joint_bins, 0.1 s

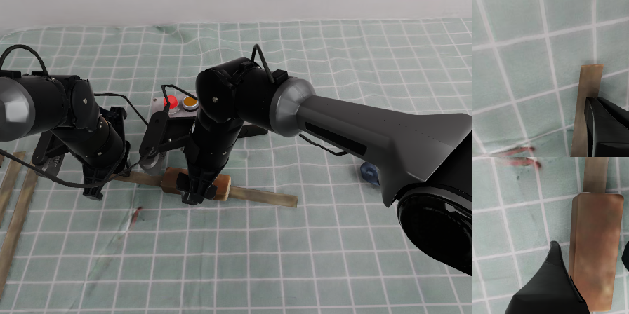R joints 42 133 -112 11 57 -40, 360 103 24, 5 31 -95, 98 -20 -1, 61. L joints -10 109 -67 -2 37 -84, 391 224 16, 23 -4 -97, 95 -20 23, 0. Camera 30 31 517, 60 2 -80, -2 -100 -3

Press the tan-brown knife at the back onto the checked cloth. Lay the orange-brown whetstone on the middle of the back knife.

128 128 128 128 128 128 158 128 128 128 128 128 128 0
